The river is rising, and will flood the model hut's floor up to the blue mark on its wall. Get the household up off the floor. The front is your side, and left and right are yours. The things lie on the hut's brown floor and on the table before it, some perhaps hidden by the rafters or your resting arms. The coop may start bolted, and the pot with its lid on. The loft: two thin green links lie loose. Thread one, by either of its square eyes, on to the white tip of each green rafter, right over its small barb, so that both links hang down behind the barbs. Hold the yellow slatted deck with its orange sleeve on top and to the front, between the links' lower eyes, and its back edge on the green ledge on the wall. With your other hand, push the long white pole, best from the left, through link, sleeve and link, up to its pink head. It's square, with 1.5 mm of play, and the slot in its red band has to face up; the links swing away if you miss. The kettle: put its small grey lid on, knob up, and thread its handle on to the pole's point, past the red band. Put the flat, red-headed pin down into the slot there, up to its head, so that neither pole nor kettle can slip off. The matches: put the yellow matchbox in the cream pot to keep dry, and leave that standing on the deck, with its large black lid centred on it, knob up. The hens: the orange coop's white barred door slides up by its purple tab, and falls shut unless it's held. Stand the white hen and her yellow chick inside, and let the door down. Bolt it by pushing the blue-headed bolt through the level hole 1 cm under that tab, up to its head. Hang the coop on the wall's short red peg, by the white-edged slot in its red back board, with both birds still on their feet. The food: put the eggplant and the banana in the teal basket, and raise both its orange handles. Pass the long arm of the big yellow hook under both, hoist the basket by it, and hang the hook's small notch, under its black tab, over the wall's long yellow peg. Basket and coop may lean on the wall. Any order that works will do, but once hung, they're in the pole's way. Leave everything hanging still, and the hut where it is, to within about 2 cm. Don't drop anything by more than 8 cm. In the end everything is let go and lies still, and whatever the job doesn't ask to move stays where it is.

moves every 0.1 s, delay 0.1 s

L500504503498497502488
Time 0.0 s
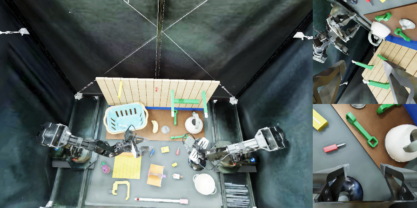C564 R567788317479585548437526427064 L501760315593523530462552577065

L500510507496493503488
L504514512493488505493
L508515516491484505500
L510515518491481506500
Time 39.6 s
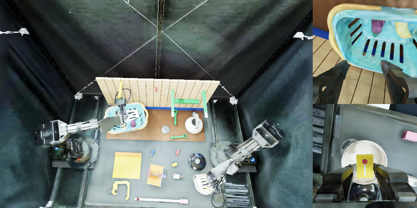C564 R581786260503598479599501516034 L470760357514587547405525483056

R500549501
R501527501
R501510501
R500502500
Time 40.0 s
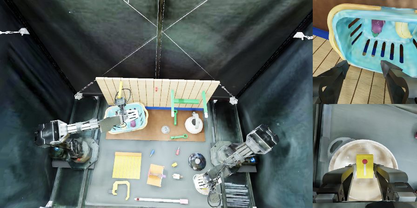C564 R581800260502598479599501516034 L470760357514587547405525483056

hold
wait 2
R500501501500500500514
R500500500500500500511
R500500500500500500508
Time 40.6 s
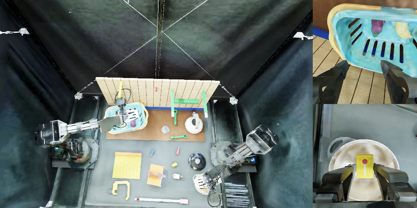C564 R581800260502598478599501516035 L470760357514587547405525483056

hold
hold
hold
R499494500
R499488500
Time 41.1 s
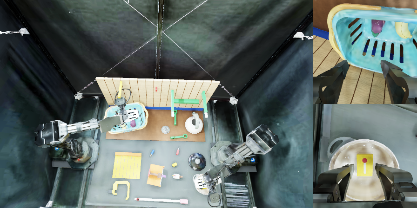C564 R581800260503598479599501516043 L470760357514587547405525483056

R498483500
R496479498
R494478497
R494480497
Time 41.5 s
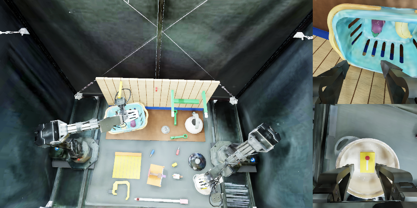C564 R583797261504598479599499517043 L470760357514587547405525483056

R495480497
R494479497
R494478496
R494477496
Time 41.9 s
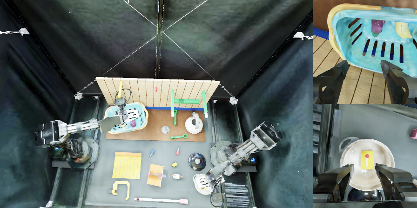C564 R582791261504598479599499517043 L470760357514587547405525483056

R495477497
R495479497
R495485497
R494490497
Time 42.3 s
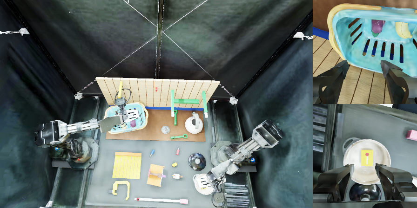C564 R583785261504598480599499517043 L470760357514587547405525483056

R495494497
R495494497
R495494497
R495494497
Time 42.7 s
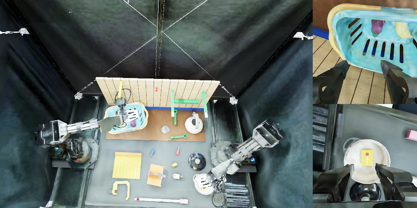C564 R582784261504598479599499517043 L470760357514587547405525483056

R496496498
R497497498
hold
hold
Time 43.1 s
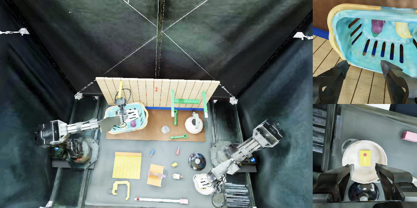C564 R581783260503598479599501517043 L470760357514587547405525483056

hold
L508503500503501502474
L517506500507502503474
L530505494511506503485
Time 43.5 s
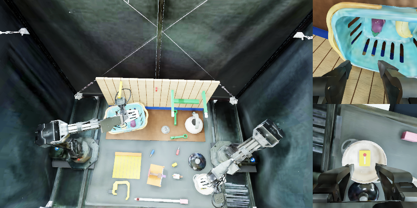C564 R581783260502598479599501516043 L471761358513586549405524483039

L539500489514510502500
L534497490512509501500
L534495489512509501500
L536493488514510501500
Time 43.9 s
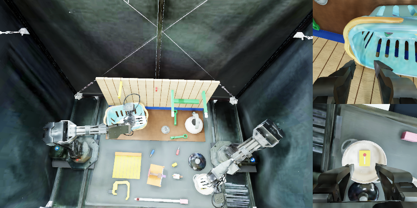C564 R581783260502598478599501516043 L482762354516579560403523495031

L529493490511508500500
L530494488512509500500
L532494489515509500500
L535497489519510501500
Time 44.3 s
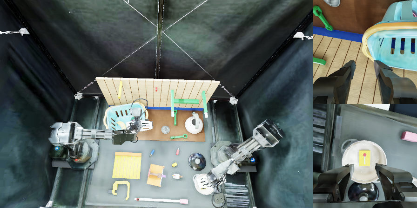C564 R581783260502598479599501516043 L491760351521571567403523506031

L536498488520510500500
L533501492520510500500
L531503494520509500500
L529508495520509500500
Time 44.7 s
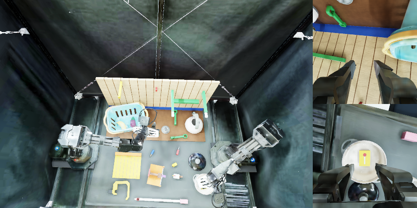C564 R581783260502598479599501516043 L504762347530552580405518524031

L529511495520510499500
L528517495519512500500
L525523495519513501500
L522530494517514502500
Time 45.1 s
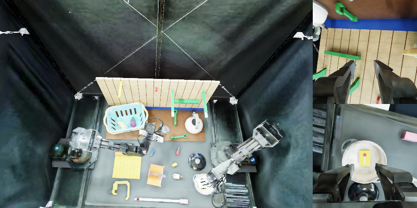C564 R581783260502598479599501516043 L514767346541533585409513539031

L519533494514513502500
L514528495511511502500
L510524496507509502500
L506521497505508502500
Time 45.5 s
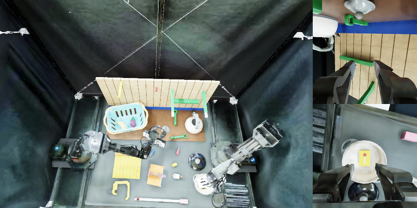C564 R581783260502598479599501516043 L520777344553521582416505553031

L504517499504506501500
L502515501503504501500
L501512502503503501500
L500510503502502501500
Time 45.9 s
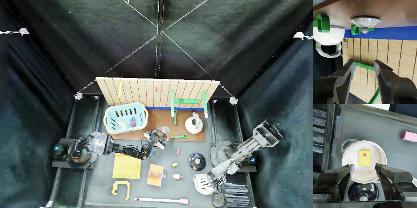C564 R581783260502598479599501516043 L523784343559518579420502560031

L499507503
L499507503501501501500
L499507504
L499507504501501500500
